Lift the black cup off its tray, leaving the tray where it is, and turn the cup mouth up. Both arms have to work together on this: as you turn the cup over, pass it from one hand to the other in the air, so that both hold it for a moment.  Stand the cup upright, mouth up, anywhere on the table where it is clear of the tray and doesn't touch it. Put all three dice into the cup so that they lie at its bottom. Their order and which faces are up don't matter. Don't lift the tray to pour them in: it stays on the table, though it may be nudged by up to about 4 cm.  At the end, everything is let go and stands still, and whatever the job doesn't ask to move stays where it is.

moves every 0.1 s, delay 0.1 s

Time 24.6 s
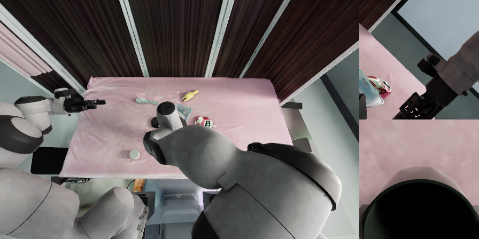C564 R485703315499600499574500433068e528560243 L402654342600500505503430429085e389582264

R495515511
R495515511
R496515511
R497516512
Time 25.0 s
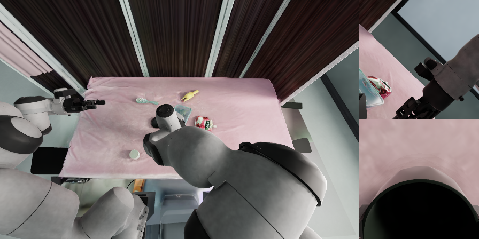C564 R485706315500600500574500433068e526562244 L402654342600500505503430429085e389582264

R498513512
R498511512
R497508512
R497506512
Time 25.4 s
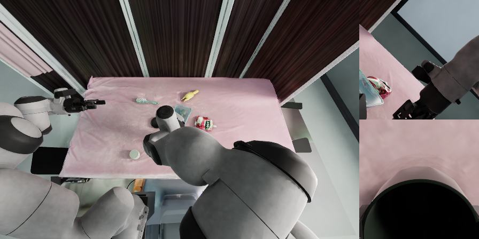C564 R485708315501600500574499432068e524563245 L402653342600500505503430429085e389582264

R496505512
R497506512
R498506510
R499505507
